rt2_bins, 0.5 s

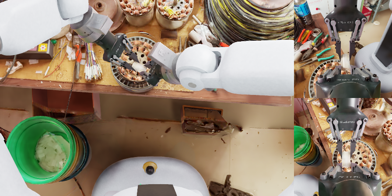R 420 23 566, 24 42 -88, 86 -51 0, 23. L 433 44 562, -32 -55 -77, -86 50 0, 24. Camera 142 16 1583, 19 0 -98, -2 -100 0

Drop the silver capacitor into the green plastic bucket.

0 128 127 130 126 127 129 85 126 128 128 128 129 127 255
